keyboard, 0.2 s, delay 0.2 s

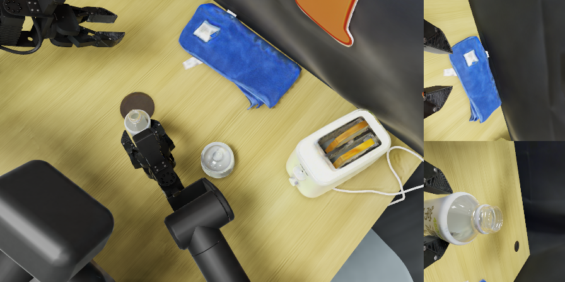R -180 1049 379, -44 50 75, 86 0 51, 57. L -224 903 576, 74 59 33, 41 0 -91, 48. Camera 1197, 0 95 31, 100 0 0

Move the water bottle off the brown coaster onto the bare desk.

R> d4 f2 s11 x6
